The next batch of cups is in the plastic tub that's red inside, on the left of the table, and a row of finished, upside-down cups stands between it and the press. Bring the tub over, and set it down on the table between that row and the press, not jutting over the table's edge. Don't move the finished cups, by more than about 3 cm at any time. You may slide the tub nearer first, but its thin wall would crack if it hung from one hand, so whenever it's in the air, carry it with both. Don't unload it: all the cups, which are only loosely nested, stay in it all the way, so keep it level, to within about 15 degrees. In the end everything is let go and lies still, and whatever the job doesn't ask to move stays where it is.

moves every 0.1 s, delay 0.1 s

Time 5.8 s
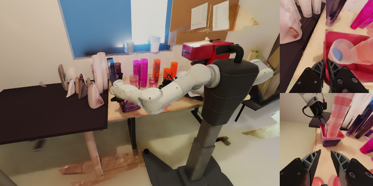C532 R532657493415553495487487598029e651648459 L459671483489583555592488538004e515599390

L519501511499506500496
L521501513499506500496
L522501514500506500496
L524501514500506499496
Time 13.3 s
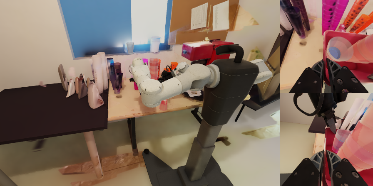C532 R530639494415552497487486598004e650641474 L500641502502583555598488514004e512589391

R551503506 L551502508500504500496
R555503507499502499497 L555503509499504500496e496506510
R559504507499503499497 L559503510499504500496e493503516
R560504508e548510487 L560501511500504500496
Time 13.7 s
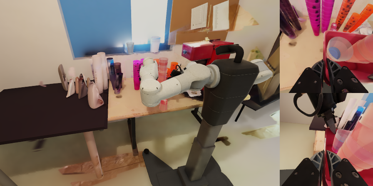C532 R550639497415552499490487599004e666646474 L520641506504583555599488511004e511589394

R559504507500502500497 L559502510499504500496
R557505505500503499497 L557504509499503501496
R553506504 L553504507499503501496
R549505503499501499497 L549504506499503500496
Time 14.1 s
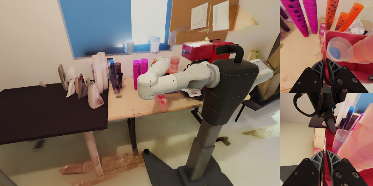C532 R570638501414552502494486599004e682648469 L540640511506583556599487508004e508586403

R540510503 L540509505499503500496
R533515501499501499497 L533515503499503501496
R523526499 L523526500
R515533498 L515533499
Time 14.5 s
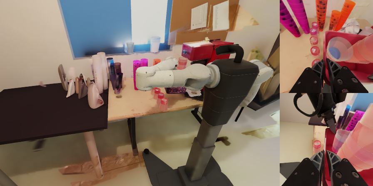C532 R588642503415552505496485599004e697648462 L558643514507582556599488505004e506582417

R508540496e508505471 L507540497
R503543495e503505473 L503543496e500495515
R500542494 L500543495e501494516
R500539495 L499538496
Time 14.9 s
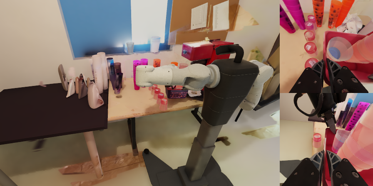C532 R590656504415552505496485599004e700649452 L561658514508582556599487505004e506581424

R500534496 L499533497
R500530495 L499530496
R500522496 L499521497
R500515496 L499515497e502491513
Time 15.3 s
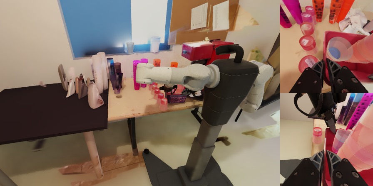C532 R590667503415552504496486599004e701649448 L561669514508583556599488505004e506580430

R500508497 L499508498e502490510
R499504497 L499502499
R500503497 L499502498
R500503497 L499502498
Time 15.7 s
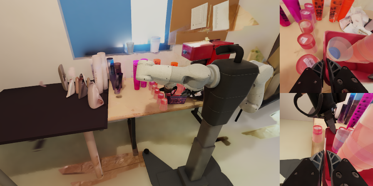C532 R590670503415552504496486599004e701650447 L561671514508583556599488504004e507578433

R500503497 L499502498
R500503497 L499502498
R500503497 L499502498
R500502497 L499502498
R500502498 L499502498
R500501498
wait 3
R500501499500500500514 L499501499499500500514
R500501499500500500513 L500501499499500500512
R501499502500501500509 L500500500500500500509
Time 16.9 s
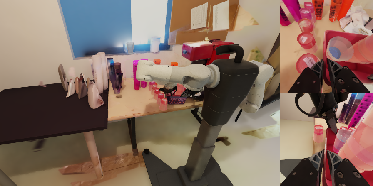C532 R590671501415553503495488599011e701650447 L561672514508583555599488504010e507578433

R501498506
R501498506
R500498504
R501489502 L499490499
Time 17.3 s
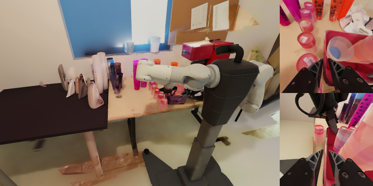C532 R590671502415553503496488599015e701650447 L561672514508583555599488504015e506578432

R501479499 L498480498
R502466495 L496465498
R504459492 L495456497
R504465493 L496462499
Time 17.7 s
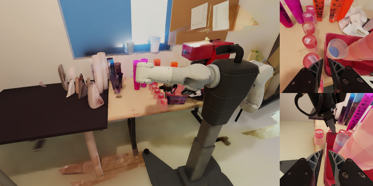C532 R591661500415553503497488599015e701649448 L560663511508584553599488504015e506579425

R503476495 L497472499
R502489497 L498486499
R501496499 L499494502
hold
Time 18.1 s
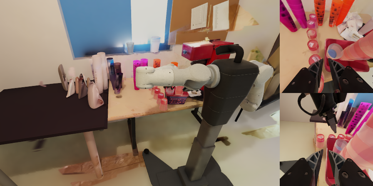C532 R592653498415552504496487599015e702649450 L558655510508583555599488504015e506580418

hold
hold
hold
hold
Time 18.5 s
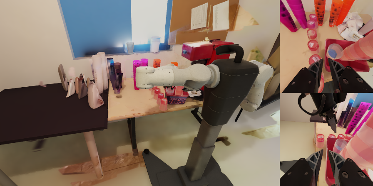C532 R592653498415552504496487599015e702649450 L558655510508583555599488504015e506580418

hold
hold
hold
hold
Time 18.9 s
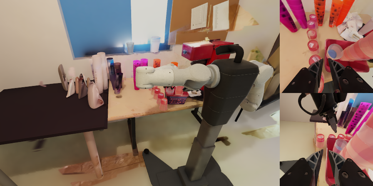C532 R592653498415552504496487599015e702649450 L558654511508583555599488504015e506580418

hold
hold
hold
hold
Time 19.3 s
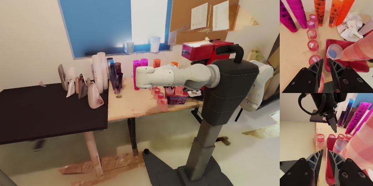C532 R592653498415552504496487599015e702649450 L558654511508583555599488504015e506580418

done
